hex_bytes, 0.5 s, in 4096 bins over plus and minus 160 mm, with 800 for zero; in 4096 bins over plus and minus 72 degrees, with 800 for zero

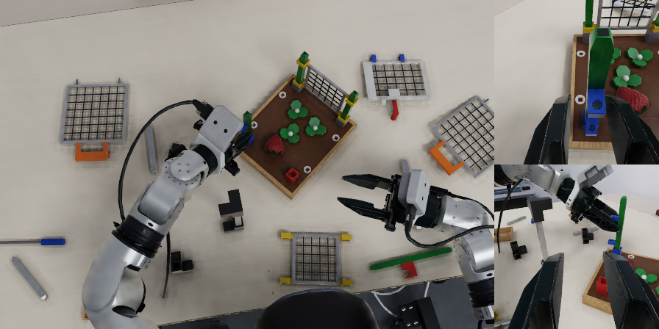R 151 790 199, -96 3 28, 28 4 96, 29. L -8 845 319, 55 50 66, 76 2 -65, 26. Camera 938, 0 96 29, 100 0 0

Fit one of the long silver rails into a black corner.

67F659D57A5592E7EAA91AAC80240B7CE7EE84AAC2
